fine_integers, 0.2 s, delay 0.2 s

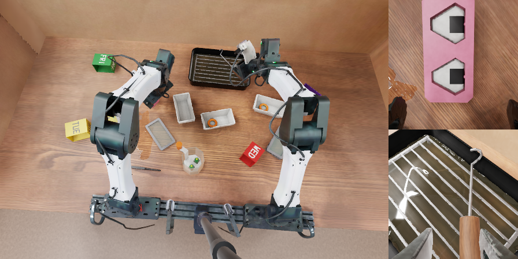R 576 -119 99, 57 49 -67, 66 -75 1, 39. L 432 216 67, 21 27 -94, 81 -59 2, 87. Camera -19 39 858, 37 1 -93, 6 -100 1
57592,-11920,9938,-24661,-9340,-11106,3903,43213,21617,6657,-26319,-13498,-4781,8683

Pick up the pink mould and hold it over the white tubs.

57508,-11952,9542,-24730,-9319,-10961,3980,42707,22258,3634,-26283,-13455,-4462,8648
